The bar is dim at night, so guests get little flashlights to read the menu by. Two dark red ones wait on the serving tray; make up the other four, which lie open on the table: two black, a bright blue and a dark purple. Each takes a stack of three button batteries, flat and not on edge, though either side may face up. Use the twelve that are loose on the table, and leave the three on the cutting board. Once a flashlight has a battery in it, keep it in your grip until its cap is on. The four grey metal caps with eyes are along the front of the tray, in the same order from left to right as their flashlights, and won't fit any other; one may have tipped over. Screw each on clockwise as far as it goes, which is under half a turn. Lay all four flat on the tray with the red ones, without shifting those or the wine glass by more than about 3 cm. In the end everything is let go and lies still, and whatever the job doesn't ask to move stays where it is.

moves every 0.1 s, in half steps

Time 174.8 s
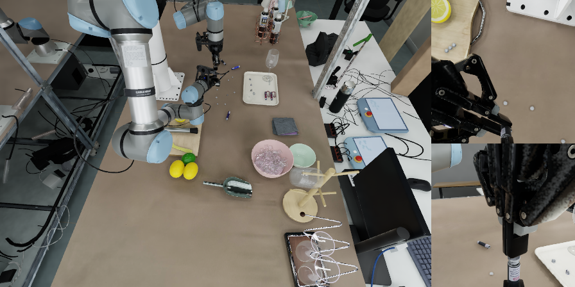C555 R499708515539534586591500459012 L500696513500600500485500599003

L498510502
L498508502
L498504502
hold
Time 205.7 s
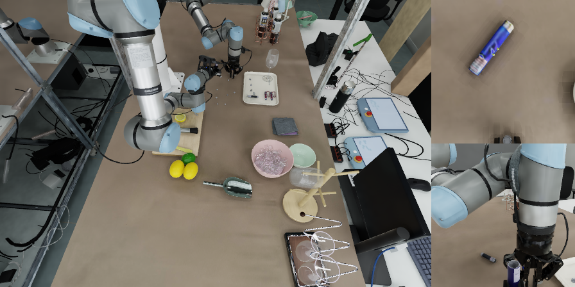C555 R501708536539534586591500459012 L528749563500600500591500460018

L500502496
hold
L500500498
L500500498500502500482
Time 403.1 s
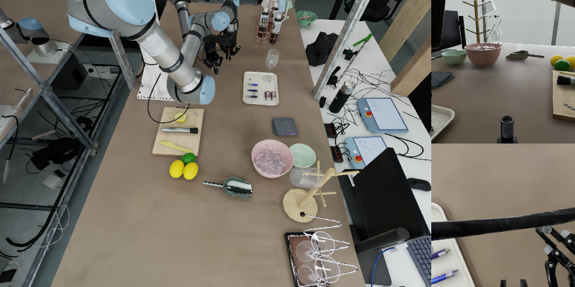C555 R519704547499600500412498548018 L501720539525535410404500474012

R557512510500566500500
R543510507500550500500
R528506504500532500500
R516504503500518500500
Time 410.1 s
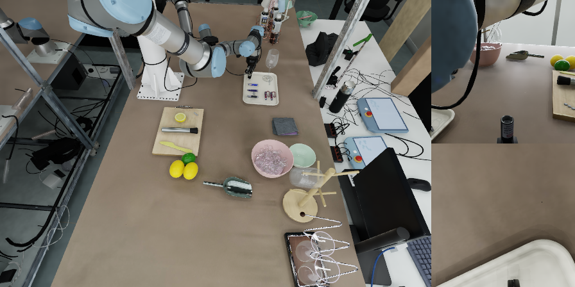C555 R555745557500600500552500586003 L501720539525535410404500474012

R412404472
R392396467
R379390462
R373390458
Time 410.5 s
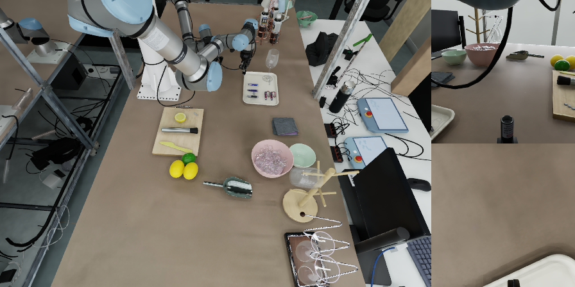C555 R543733553500600500552500586003 L501720539525535410404500474012

R371390458
R369394457
R369396459
R369398457
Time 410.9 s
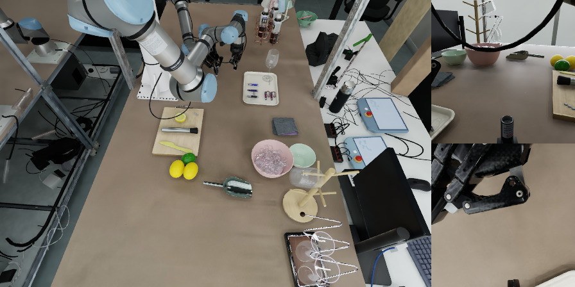C555 R530722549500600500552500586003 L501720539525535410404500474012

R367398457
R365398457
R363398455
R379412462
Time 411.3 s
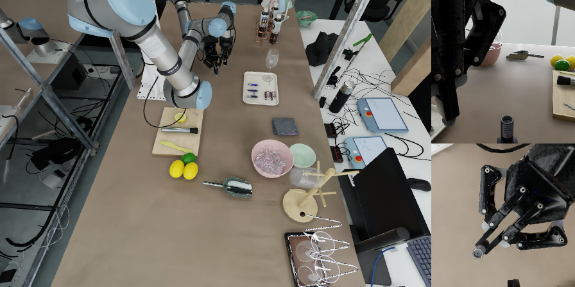C555 R512708543500600500552500586003 L501720539525535410404500474012

R398424467
R428448477
R455466487
R476482494
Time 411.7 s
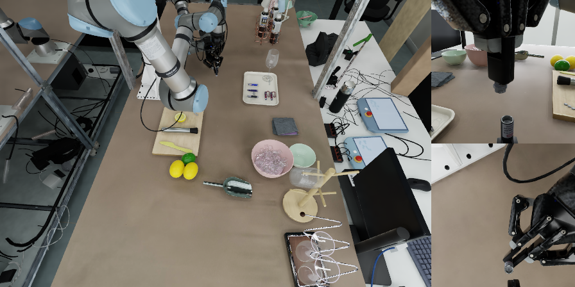C555 R502702539500600500552500586003 L501720539525535410404500474012

R488490499
R496496500
hold
hold
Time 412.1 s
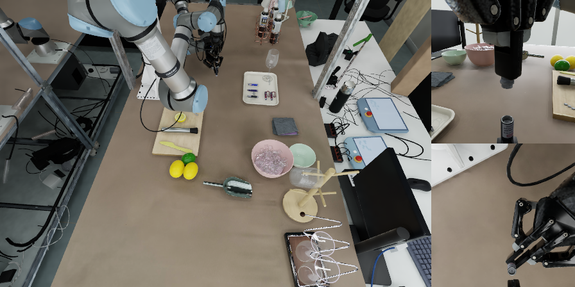C555 R501701539500600501552500586003 L501720539525535410404500474012

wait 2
R500518502
R500550502
R500568500
R500562498
R500546498
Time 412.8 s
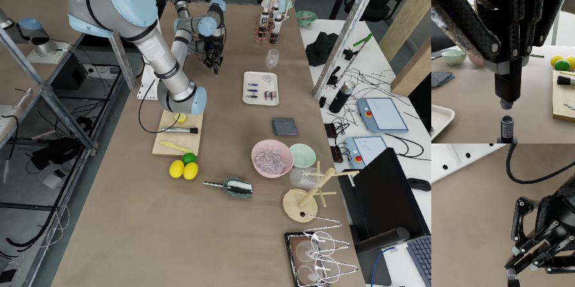C555 R501706539500600501552499586003 L501720539525535410404500474012

R500528498
R500516498
R500506500
hold
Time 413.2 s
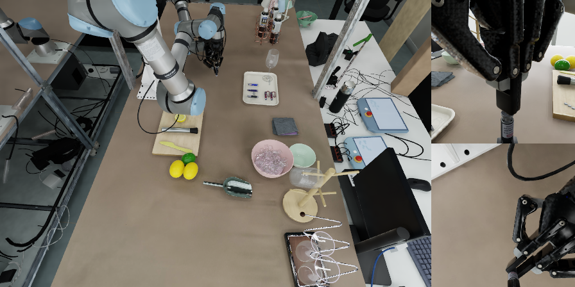C555 R501709539500600501552499586003 L501720539525535410404500474012

hold
hold
hold
hold
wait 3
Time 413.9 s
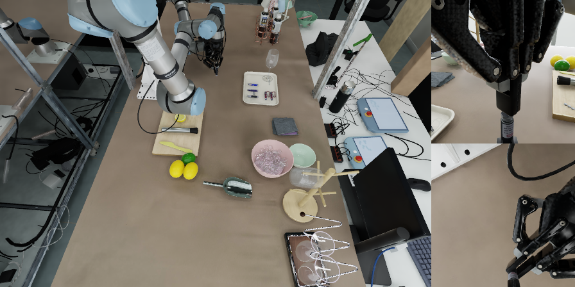C555 R501709539500600500552500586003 L501720539525535410404500474012

hold
R502502502
R502510500
R504514500
R504514500
R502512500
R502508500
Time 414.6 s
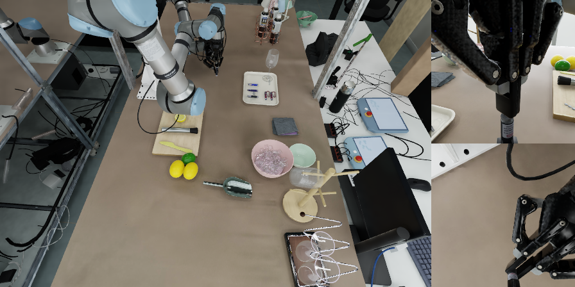C555 R501710539500600501552500586003 L501720539525535410404500473012

R502506500
R502506500
R502506500
R502506500
R502506500
R500504500
R500504500500516500497
R500504498500530500497
R500506498500560500497
R500508498500584500497
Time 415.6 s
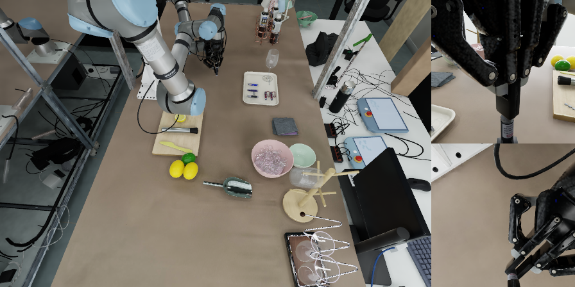C555 R501710539500600501561500579003 L501720539525535410404500473012

R500508498500602500497
R500510498500614500497
R500510498500620500497
R500508498500622500497
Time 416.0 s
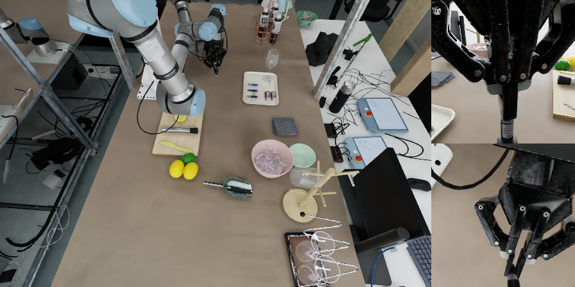C555 R501711539500600501590499544003 L501720539525535410404500473012

R500508498500624500497
R498508498500624500497
R498506498500624500497
R498506498500624500497
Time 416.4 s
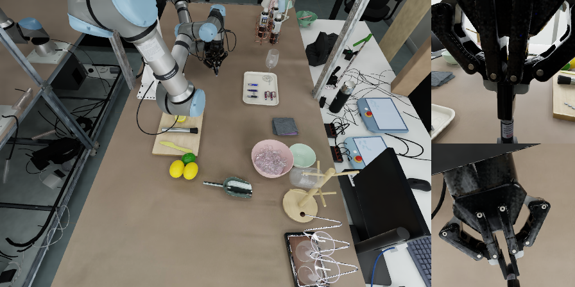C555 R501711540501600501600499500003 L501720539525535410404500473012

R498506498500624500497
R498506498500624500497
R500500500500500500498
R500500500500500500497
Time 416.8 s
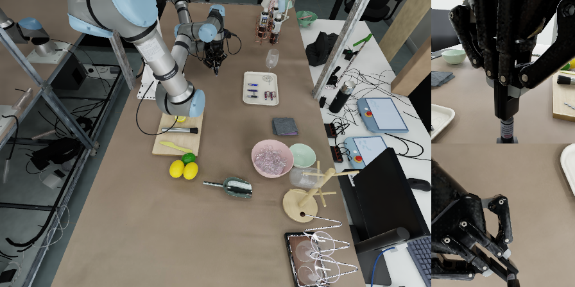C555 R501711540501600501588499452003 L501720539525535410404500474012

R500500500500476500498
R500500500500474500498
R500500500500484500497
R500502500500504500497
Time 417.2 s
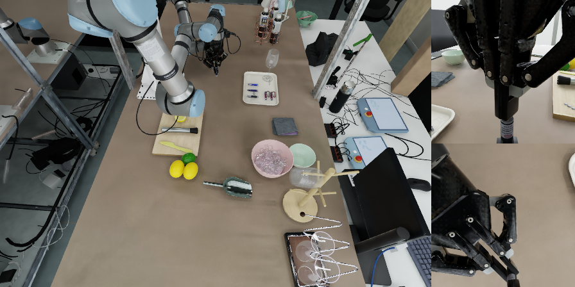C555 R501711540501600501592499461003 L501720539525535410404500474012

R500502500498522502497
R500502500498536502497
R500502500498544502497
R500502500498536500497
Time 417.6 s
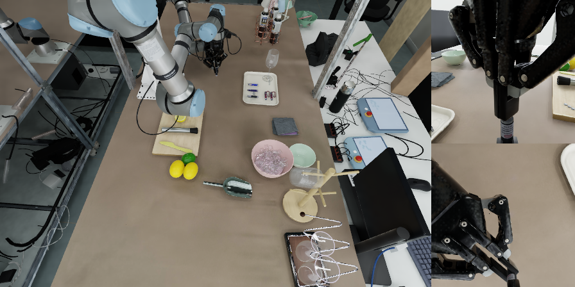C555 R501710540501600500587500451003 L501720539525535410404500474012

R500502500500526500497
R500504500500516500498
R500504500500508500498
hold
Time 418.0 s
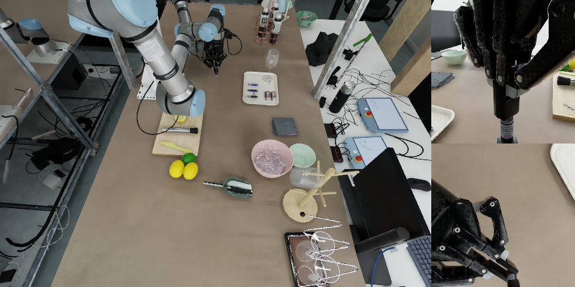C555 R501710540500600500582500443003 L501720539525535410404500474012

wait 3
R500502500
R500498500
R500496500
R500496500
R500496500
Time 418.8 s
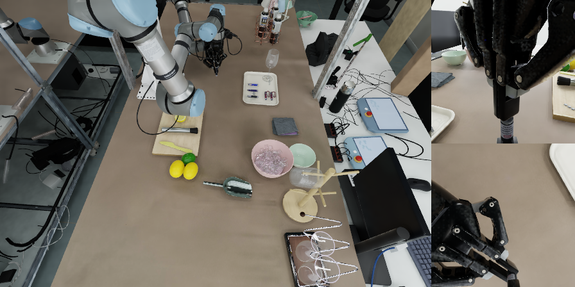C555 R501710540500600500582500443003 L501720539525535409404500474012

R500496500
hold
hold
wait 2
R500498502500500500515
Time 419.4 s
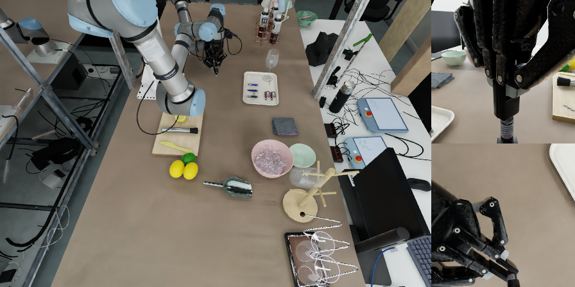C555 R501710540500600500582500443003 L501719538525534409404500474012

R500500502500500500515
R500500502500500500515
R500500502500500500515 L500504502
R500504498
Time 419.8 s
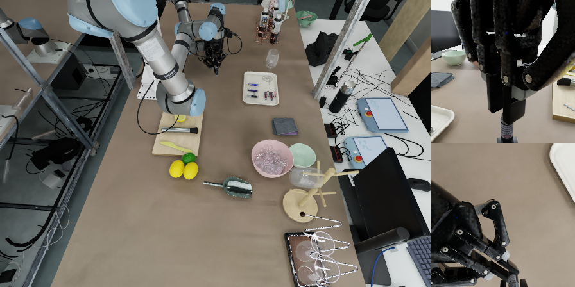C555 R501709540500600500582500443018 L501720538525535410404500474012

R500504496
R500494496
R500484496
R502464470
R502444446
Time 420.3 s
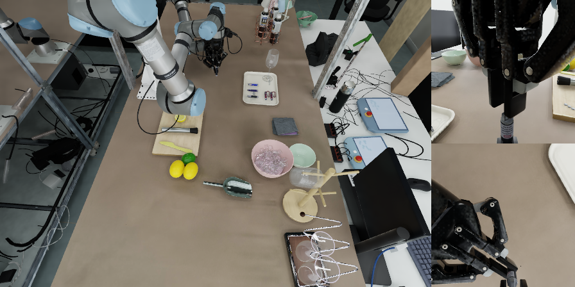C555 R501708540500600500582500443018 L501720539525535410404500474012

R503450448
R501466456
R500480472
R499490484
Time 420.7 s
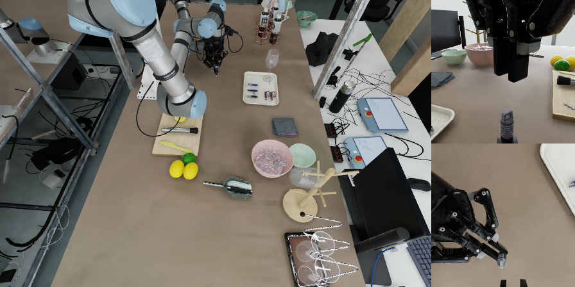C555 R501703534500600500582500443018 L501720539525535410404500474012

R499496490
R500498494
R500500496
hold
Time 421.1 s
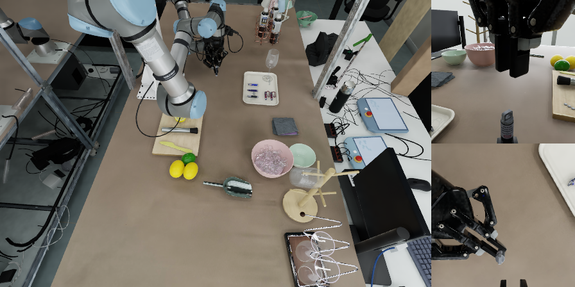C555 R501702533500600500582500443018 L501720539525535410404500474012

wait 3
R505504486
R514514441
R528526376
R537532305
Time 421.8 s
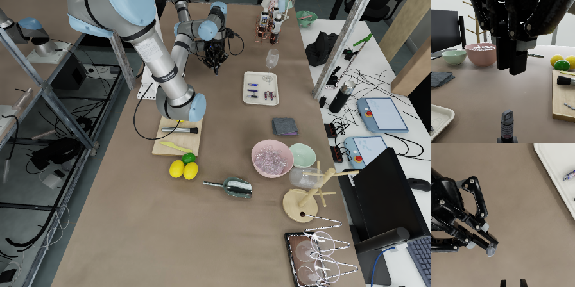C555 R503704526500600499582499443018 L501720539525535410404500474012

R539530241
R528522284
R518510258
R505496249
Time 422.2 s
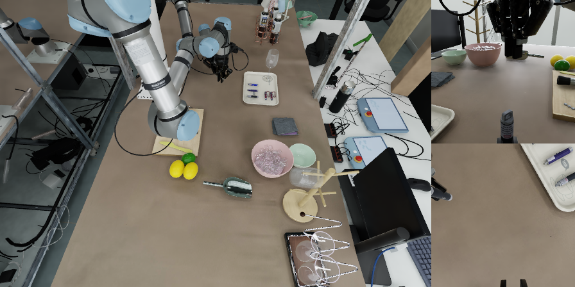C555 R507707498500600499582500443018 L501720539525535410404500474012

R493484242
R491484298
R482478325
R483480371
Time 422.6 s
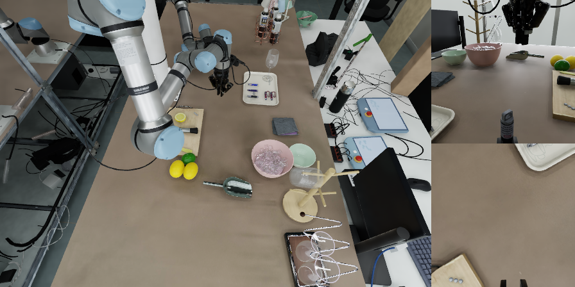C555 R506706474500600499582500443018 L501720539525535410404500474012

R486484413
R492488446
R496494472
R499496488
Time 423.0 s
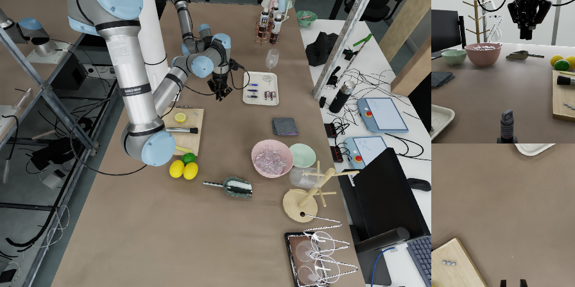C555 R505704463500600500582500443018 L501720539525535410404500474012

R500498496
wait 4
L502500498
L506504496504500496490
L512508493507502489490
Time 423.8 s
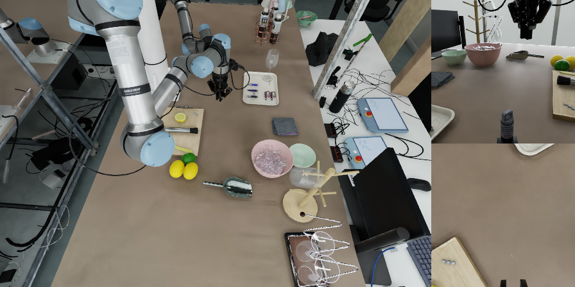C555 R505704463500600500582500443018 L501720539525535410404500474012

L519516491513504483490
L529522488520506475490
L541528487526510468490
L549532485534512462490
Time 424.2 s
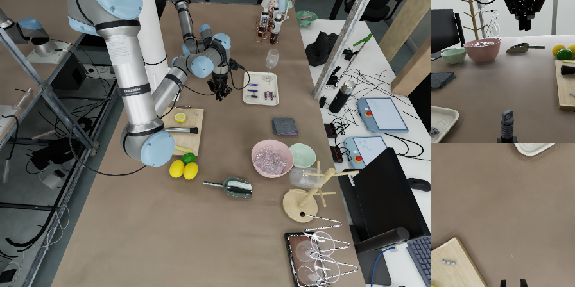C555 R505704463500600500582500443018 L503722537526538411403509476012

L557538484539516455490
L565540484545518451490
L573544485551522447490
L581546489556526444490
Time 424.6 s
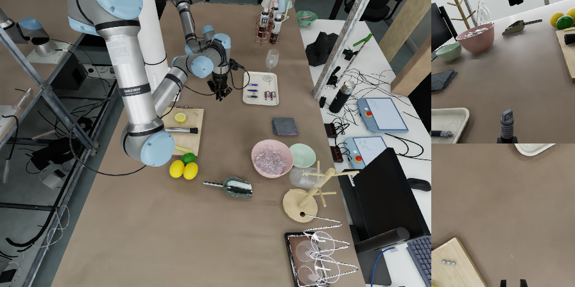C555 R505704463500600500582500443018 L511727535529549418407533487012

L586546492560530442490
L592546496564534442490
L596546502566538441490
L599544505570540443490
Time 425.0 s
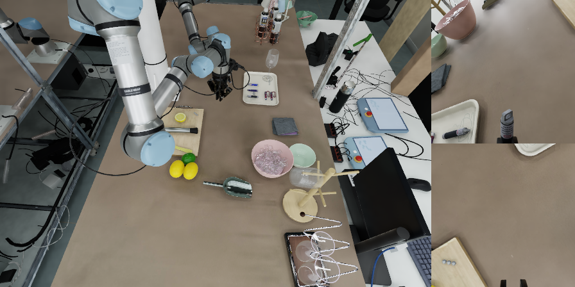C555 R505704463500600500582500443018 L522733534532562428418555511012

L601542511573544445490
L602538519575546447490
L602534525575550451490
L602528531575552455490
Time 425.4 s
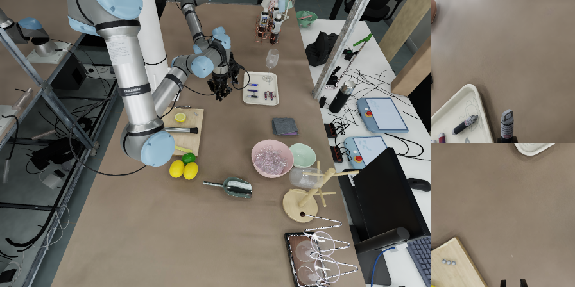C555 R505704463500600500582500443018 L534738536535574443437564544012

L601522535575554459490
L597518540574554465490
L593512544574554469490
L589506548572554473490
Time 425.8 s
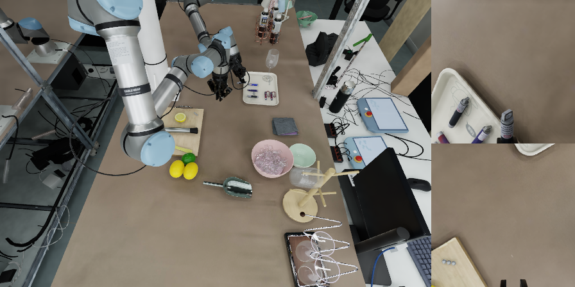C555 R505704463500600500582500443018 L544740540537583457457556571012

L584502551569554477490
L578498553565552484490
L572494553561550488490
L566490554558548492490
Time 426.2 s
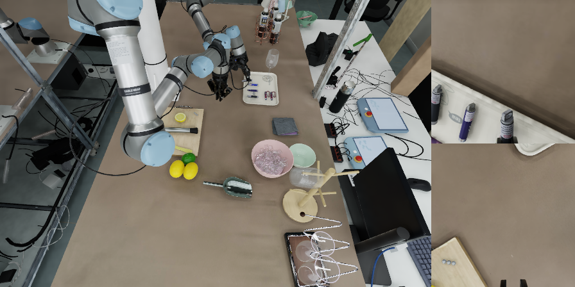C555 R505704463500600500582500443018 L554741546537590476482533593012

L559486550554544494490
L551484549548540497490
L545484543544536499490
L539484540538532499490
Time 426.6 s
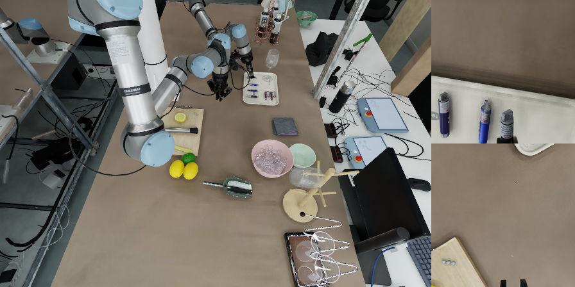C555 R505704463500600500582500443018 L560740551536593487497515599012

L532486534530528500490
L526488528524522500490
L519490521516516501490
L513494513510510501490
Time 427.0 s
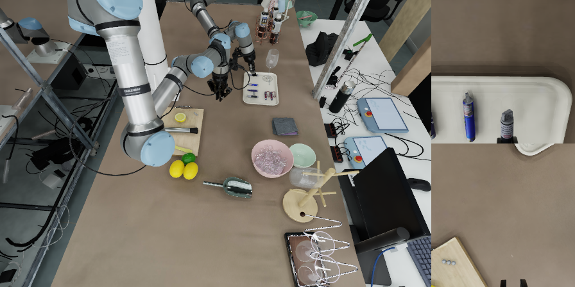C555 R505704463500600500582500443018 L564738555535594495509502600012

L509496507506504502490
L504496504
L504498502
L502498502
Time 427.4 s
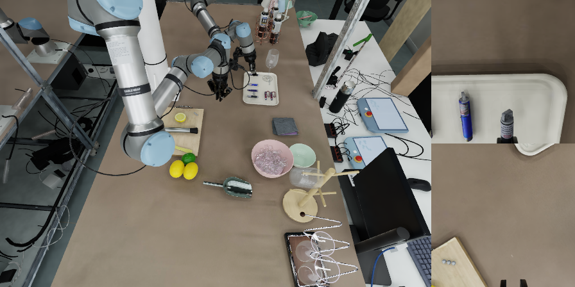C555 R505704463500600500582500443018 L564738556534594497510500599012

hold
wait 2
L500510500
L500524500
L500522500
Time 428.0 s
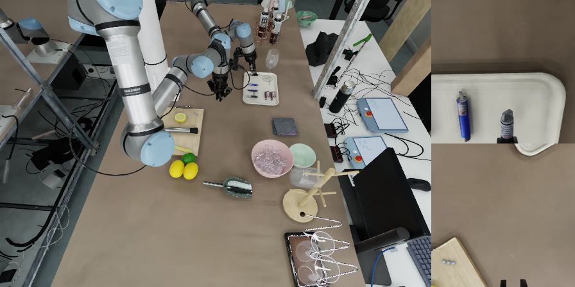C555 R505704463500600500582500443018 L565739556534594497510499599012

L500532498
L496538496
L496540496
L496538496
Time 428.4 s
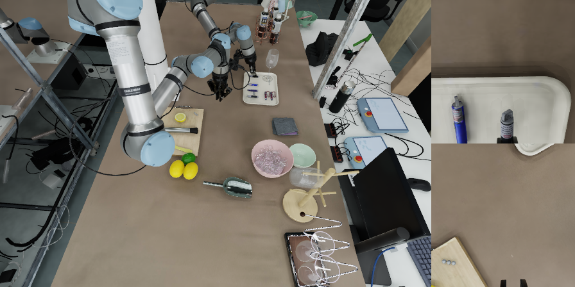C555 R505704463500600500582500443018 L565742557534594497510500600012

L496536496
L496530496
L496526496
L496520496
